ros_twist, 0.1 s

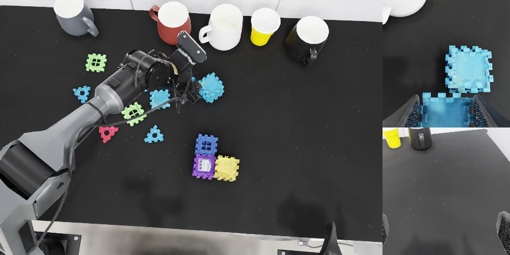R 97 -330 201, 89 -12 -44, -15 -99 -2, 100. L 431 -1 75, 33 -37 -87, -74 -68 1, 49. Camera 98 -28 798, 28 2 -96, 8 -100 0

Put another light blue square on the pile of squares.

right_twist: {linear: {x: 0.000, y: 0.000, z: 0.000}, angular: {x: 0.02, y: 0.00, z: 0.01}}
right_gripper: {position: 0.100}
left_twist: {linear: {x: -0.002, y: 0.002, z: -0.005}, angular: {x: 0.00, y: 0.00, z: 0.00}}
left_gripper: {position: 0.039}
